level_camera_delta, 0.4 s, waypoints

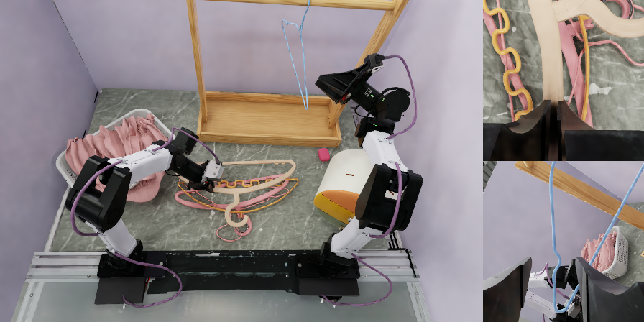R 249 556 600, -79 -24 57, 9 87 48, 48. L -57 889 423, 76 63 -18, -23 1 -97, 8. Camera 966, 4 86 52, 100 -4 0

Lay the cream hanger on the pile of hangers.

R497495510504504504501 L492532485497506506492
